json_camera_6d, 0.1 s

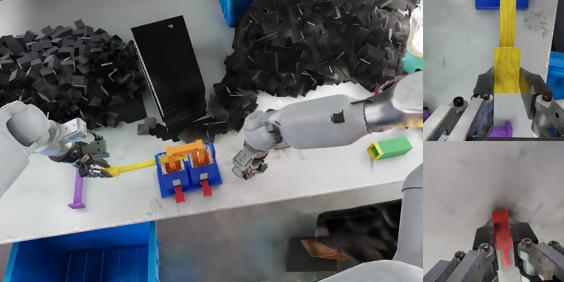R 136 112 1001, 2 47 88, -74 -58 33, 16. L -297 90 839, 30 40 87, 25 84 -48, 24. Camera 941, 0 -49 -87
{"right": {"position": [0.136, 0.112, 1.001], "rotation": [-0.667, 0.666, -0.333, -0.744, -0.582, 0.328], "gripper": 0.016}, "left": {"position": [-0.297, 0.090, 0.839], "rotation": [0.920, -0.359, -0.159, 0.247, 0.844, -0.475], "gripper": 0.024}}

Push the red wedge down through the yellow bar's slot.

{"right": {"position": [0.136, 0.112, 1.001], "rotation": [-0.669, 0.665, -0.333, -0.743, -0.583, 0.329], "gripper": 0.003}, "left": {"position": [-0.266, 0.085, 0.842], "rotation": [0.921, -0.355, -0.161, 0.243, 0.845, -0.476], "gripper": 0.011}}
